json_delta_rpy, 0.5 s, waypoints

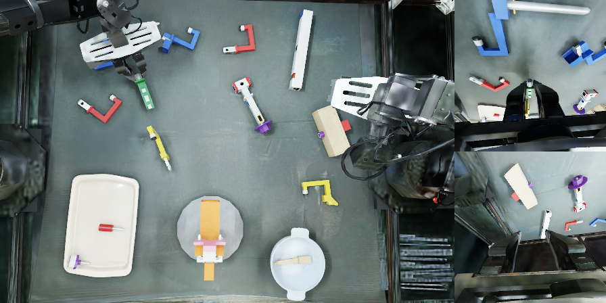R 140 -268 163, 26 -5 -96, 16 99 0, 53. L 212 166 41, -21 -6 -98, 35 -94 -2, 13. Camera -3 -2 699, 7 -5 -100, 0 -100 5

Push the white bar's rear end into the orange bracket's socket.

{"right": {"position": {"x": 57.4, "y": 37.6, "z": -39.6}, "rotation": {"roll": 0.6, "pitch": -0.1, "yaw": -0.2}, "grip": 0.78}, "left": {"position": {"x": 4.0, "y": -3.7, "z": 9.9}, "rotation": {"roll": -1.0, "pitch": -1.3, "yaw": 0.5}, "grip": 0.00}}
